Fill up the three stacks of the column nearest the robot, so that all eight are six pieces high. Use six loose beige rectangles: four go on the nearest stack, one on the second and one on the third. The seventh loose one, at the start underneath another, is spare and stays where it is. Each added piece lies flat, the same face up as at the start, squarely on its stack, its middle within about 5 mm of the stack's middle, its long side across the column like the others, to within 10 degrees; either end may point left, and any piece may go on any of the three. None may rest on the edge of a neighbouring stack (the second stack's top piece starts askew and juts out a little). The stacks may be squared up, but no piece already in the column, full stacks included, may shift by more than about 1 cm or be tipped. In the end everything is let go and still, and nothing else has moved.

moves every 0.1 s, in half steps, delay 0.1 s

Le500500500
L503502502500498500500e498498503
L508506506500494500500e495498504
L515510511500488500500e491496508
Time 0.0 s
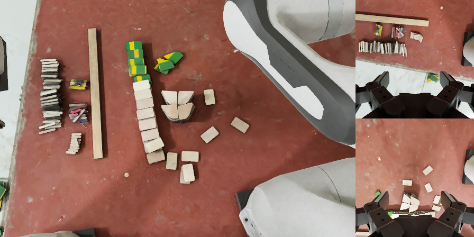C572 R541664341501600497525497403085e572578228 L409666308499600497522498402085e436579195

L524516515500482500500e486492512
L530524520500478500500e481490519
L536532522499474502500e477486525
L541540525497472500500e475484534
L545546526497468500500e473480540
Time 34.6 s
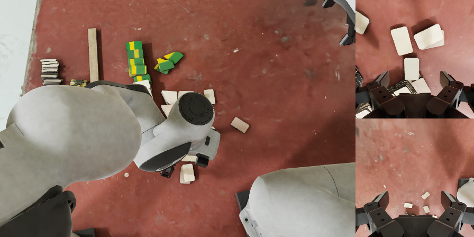C572 R579654350501600498524498403085e571577232 L494734297482598494473489404085e452579257

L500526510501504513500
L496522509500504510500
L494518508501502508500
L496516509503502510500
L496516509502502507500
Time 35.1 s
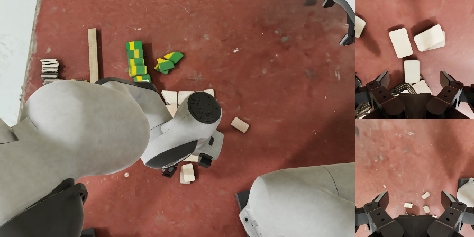C572 R579654350501600498524498403085e571577232 L494736298478597493473487405085e454580259

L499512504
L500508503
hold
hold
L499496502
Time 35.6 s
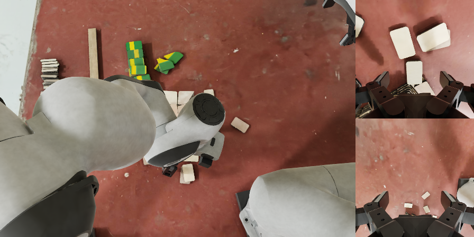C572 R579654350501600498524498403085e571577232 L494738298476597494472487405085e456582260

L498496499
L498496499
L498496499
L498496499
L498496499
L498496499
L498496499
L502498497
L508500493500498500500
L510502493505498489500
L512504491508496479500
L509504492508498476500
L500504490505498479500
L492498494502498487500
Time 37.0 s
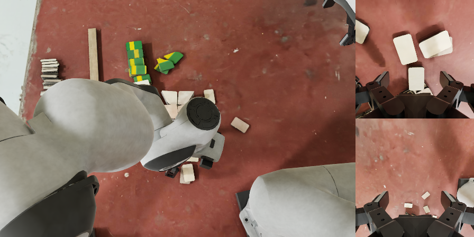C572 R579654350501600498524498403085e571577232 L497739298484599497472493404085e456582261

L492494497502498491500
L496490499502500494500
L498490499
L497490498
L495490496
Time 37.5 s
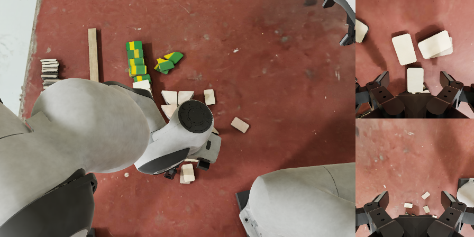C572 R579654350501600498524498403085e571577232 L497740298487599498473494404085e455582261

L494492498
L497494498
L500498500
hold
L503504500
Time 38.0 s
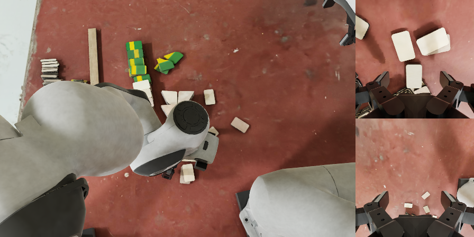C572 R579654350501600498524498403085e571577232 L495738298488599498473495404085e453580259

L503504500
L503504500
L503504500
L503504500
L503504500
L503504500
L503506500
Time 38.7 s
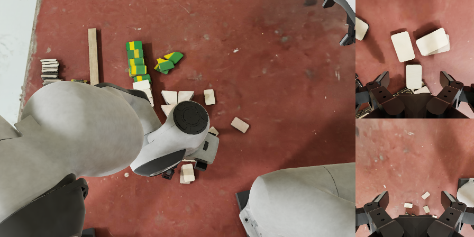C572 R579654350501600498524498403085e571577232 L496738298488599498472495404085e453581259

L504510501
L503510502
L503510502
L503510502
L504510501
L503510502
L503510502
L503508502
L503506502
L502502504
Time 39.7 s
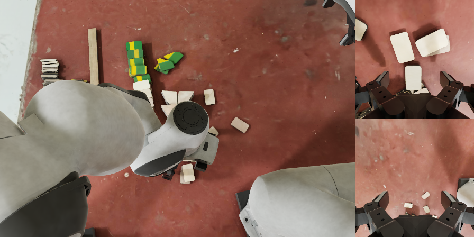C572 R579654350501600498524498403085e571577232 L496739297488599498472495404085e454581260

hold
hold
hold
hold
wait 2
L498498499500500500460
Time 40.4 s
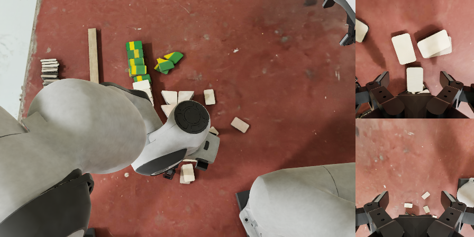C572 R579654350501600498524498403085e571577232 L496739298488599498472495404085e454581261

L498498499500500500460
L498498499500500500460
L498498499500500500460
L498498499500500500460
L498498499500500500460
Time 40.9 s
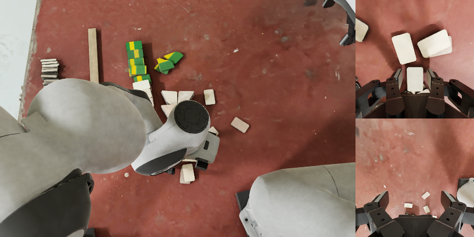C572 R579654350501600498524498403085e571577232 L496739298489599498473495404028e454581261

L498498496500500500473
L498498493499500502474
L498498493499500502474
L498498496499500502474
L500476493
L503454490
L529436491502514491490
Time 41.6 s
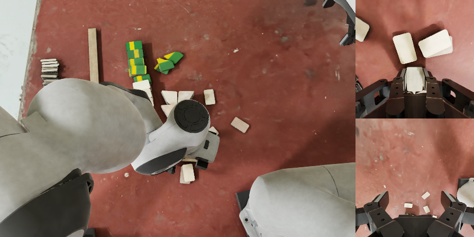C572 R579654350501600498524498403085e571577232 L496739297488599497473494404026e454581259

L555420496504528481490
L571420498505538479490
L578428495504540481490
L560448497505532486490
L567462497503532492490
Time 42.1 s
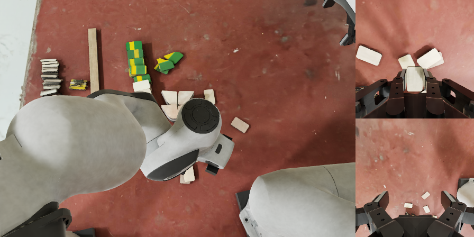C572 R579654350501600498524498403085e571577232 L508729295497600499456498410026e451578254

L574470500502534497490
L568476503501530498490
L579488501500532500490
L587502500500538500490
L570512502500530500490
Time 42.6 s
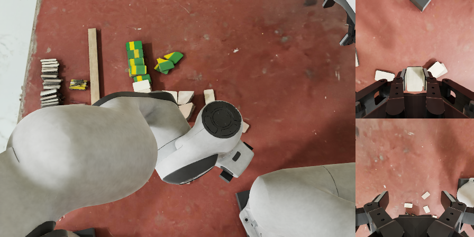C572 R579654350501600498524498403085e571577232 L521723293500600500437500422026e452578252

L569534504499534502490
L560550507500536503490
L546548512500532503490
L541552512502532501490
L534550515502534501490
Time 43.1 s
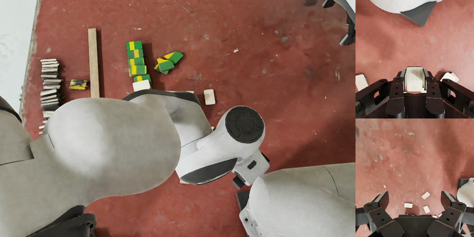C572 R579654350501600498524498403085e571577232 L529728291500600499424499435026e458581257

L529546514503534500490
L525542516504524498490
L523538517504514498490
L520534517504508498490
L517530517504506498490
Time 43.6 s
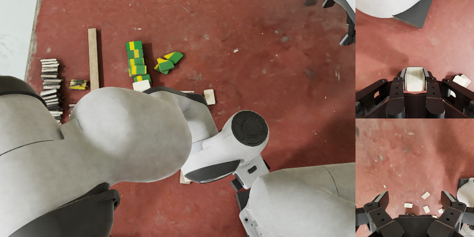C572 R579654350501600498524498403085e571577232 L531735291499600498417498445026e462585262

L517528517504506498490
L514528518506506499490
L514526518506504499490
L515520516506504499490
L515516516504502498490
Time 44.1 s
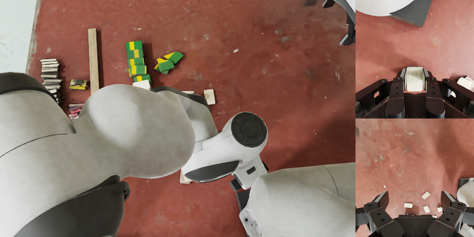C572 R579654350501600498524498403085e571577232 L531737291499600498416498446026e463587264

L515512516505502496490
L515510516505502496490
L513510517505502496490
L511510513
L508508509
